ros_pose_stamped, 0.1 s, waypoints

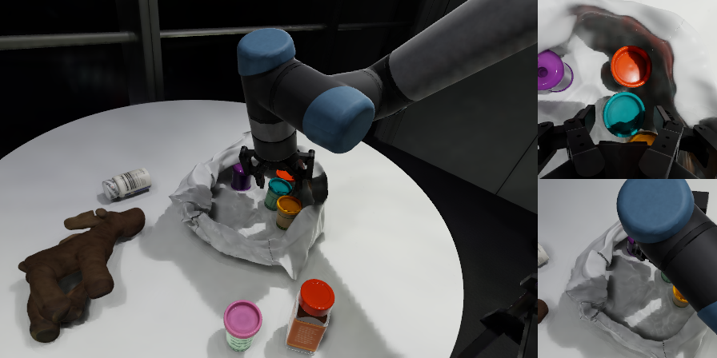R 651 11 70, 4 -35 -93, -81 -56 17, 65. Camera 342 420 438, 52 -63 -58, -70 -70 13
pose: {position: {x: 0.6506, y: 0.0108, z: 0.0696}, orientation: {x: 0.876, y: -0.447, z: 0.101, w: 0.150}}
gripper: {position: 0.0650}

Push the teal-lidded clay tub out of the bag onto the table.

pose: {position: {x: 0.6506, y: 0.0079, z: 0.0636}, orientation: {x: 0.876, y: -0.446, z: 0.100, w: 0.150}}
gripper: {position: 0.0225}
